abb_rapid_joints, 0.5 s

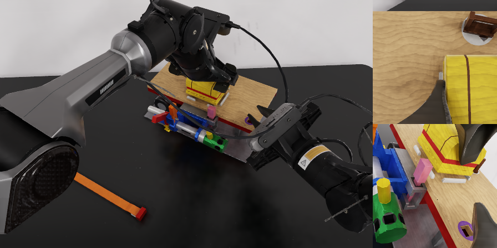R joints 30 100 -29 4 -55 -26, 378 -102 130, 87 42 -25, 48 -76 44, 16. L joints -36 130 -119 3 55 -2, 478 -15 131, 42 -25 -87, -52 -86 0, 72. Camera 14 19 567, 62 2 -78, -1 -100 -3
T_ROB_R: MoveAbsJ [30.3,99.9,-29.0,4.0,-55.2,-25.9], vmax, fine, tool0;
T_ROB_R: g_MoveTo 16.3;
T_ROB_L: MoveAbsJ [-36.2,130.0,-119.2,2.9,54.8,-2.5], vmax, fine, tool0;
T_ROB_L: g_MoveTo 71.7;

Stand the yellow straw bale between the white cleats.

T_ROB_R: g_MoveTo 16.1;
T_ROB_L: MoveAbsJ [-36.4,130.4,-118.8,3.0,54.3,-2.9], vmax, fine, tool0;
T_ROB_L: g_MoveTo 30.9;
